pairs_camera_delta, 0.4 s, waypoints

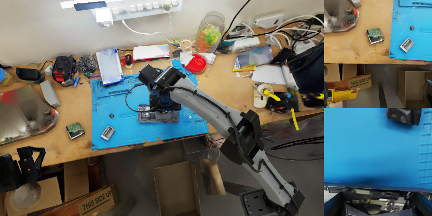R 11 -3 732, -2 29 96, 100 -4 3, 71. L -318 109 391, -9 -16 98, 98 -21 6, 98. Camera 712, 0 -32 -95

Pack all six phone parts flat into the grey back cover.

R: position x=-1 y=-2 z=-1 rotation rx=+0.4 ry=-0.3 rz=-0.1 grip=-6 | L: position x=+0 y=+0 z=+0
